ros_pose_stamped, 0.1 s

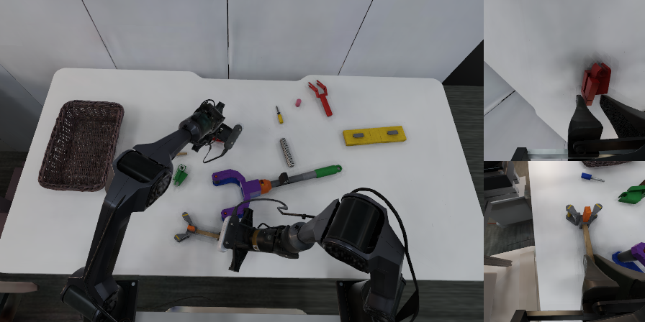R 153 42 24, 17 68 -71, 97 -25 -1, 9. L 492 94 29, 37 8 -92, -82 49 -29, 35. Camera -9 15 903, 41 -3 -91, -1 -100 3
right_pose: {position: {x: 0.1531, y: 0.0425, z: 0.0244}, orientation: {x: -0.732, y: -0.565, z: -0.299, w: 0.236}}
right_gripper: {position: 0.0094}
left_pose: {position: {x: 0.4925, y: 0.0935, z: 0.0291}, orientation: {x: -0.500, y: 0.843, z: -0.064, w: 0.184}}
left_gripper: {position: 0.0351}

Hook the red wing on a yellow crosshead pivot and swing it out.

right_pose: {position: {x: 0.1532, y: 0.0427, z: 0.0246}, orientation: {x: -0.732, y: -0.564, z: -0.299, w: 0.236}}
right_gripper: {position: 0.0000}
left_pose: {position: {x: 0.5003, y: 0.0915, z: 0.0244}, orientation: {x: -0.500, y: 0.842, z: -0.074, w: 0.189}}
left_gripper: {position: 0.0350}
